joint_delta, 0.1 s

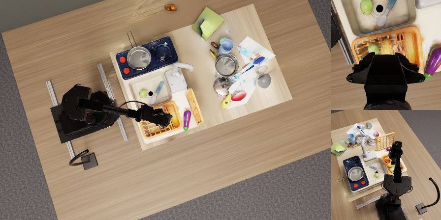R joints -28 0 22 8 75 -108, 240 -108 156, -1 16 -99, 97 -23 -5, 41. Camera 222 -209 1243, 5 11 -99, 95 -32 1

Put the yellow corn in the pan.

R510515547503437494499
